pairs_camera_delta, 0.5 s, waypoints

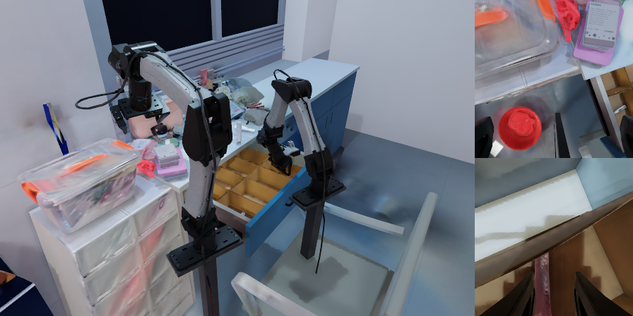R 225 64 1414, 43 71 56, 49 34 -80, 33. L -281 -97 889, -24 55 80, 82 -32 47, 98. Camera 702, 0 -84 -54

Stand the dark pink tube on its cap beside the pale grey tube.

R: position x=-3 y=+26 z=+26 rotation rx=+2.3 ry=-0.7 rz=+2.1 grip=-1 | L: position x=+0 y=+0 z=+0
